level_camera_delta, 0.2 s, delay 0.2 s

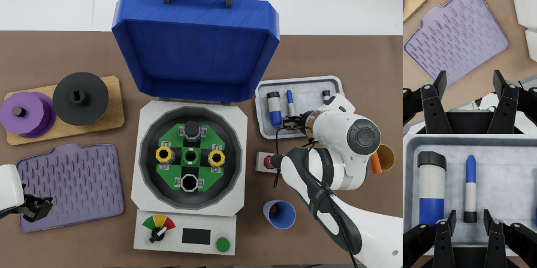R 323 822 182, -3 94 33, 99 -1 10, 46. L -350 579 -44, 0 100 -1, 90 0 -44, 65. Camera 851, 2 99 16, 100 -2 0

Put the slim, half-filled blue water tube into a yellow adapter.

R501509500500501501499 L500500500
